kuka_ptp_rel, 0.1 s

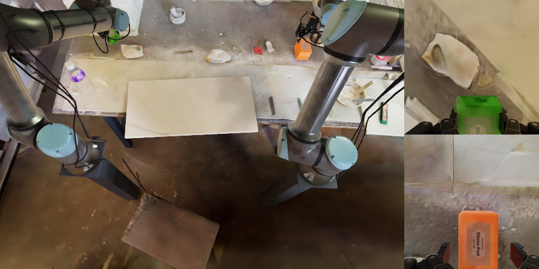R joints 77 -62 93 -122 -90 -14, 648 -521 72, 0 0 -100, 0 100 0, 83. L joints 69 -71 104 -127 -81 -67, 609 457 99, 11 13 -99, -73 68 1, 54. Camera -311 -25 1015, 41 1 -91, 4 -100 1

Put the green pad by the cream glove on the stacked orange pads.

R: GRIP(83.8)
L: PTP_REL {A1 -1.66, A2 0.57, A3 -1.30, A4 0.59, A5 -0.63, A6 4.23}
L: GRIP(13.3)
